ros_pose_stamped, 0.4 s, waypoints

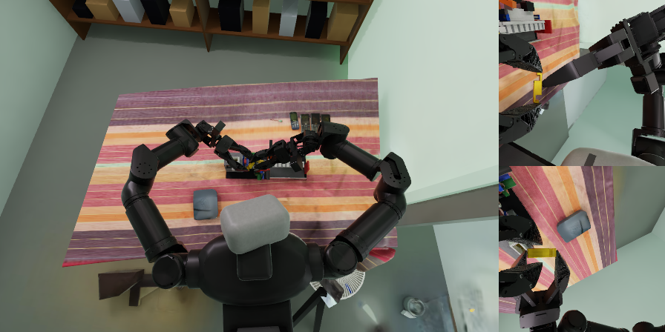R 380 -23 301, -16 85 -51, 51 51 69, 27. L 379 -3 291, -57 -78 -26, -82 54 20, 48. Camera 66 0 1286, 30 0 -96, -5 -100 -2
right_pose: {position: {x: 0.3803, y: -0.0229, z: 0.3006}, orientation: {x: -0.195, y: -0.846, z: -0.455, w: 0.199}}
right_gripper: {position: 0.0268}
left_pose: {position: {x: 0.3791, y: -0.0028, z: 0.2912}, orientation: {x: 0.429, y: -0.668, z: 0.217, w: 0.568}}
left_gripper: {position: 0.0476}

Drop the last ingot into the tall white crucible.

right_pose: {position: {x: 0.3769, y: -0.0162, z: 0.2954}, orientation: {x: -0.194, y: -0.846, z: -0.454, w: 0.202}}
right_gripper: {position: 0.0274}
left_pose: {position: {x: 0.3791, y: -0.0028, z: 0.2913}, orientation: {x: 0.429, y: -0.668, z: 0.216, w: 0.568}}
left_gripper: {position: 0.0040}
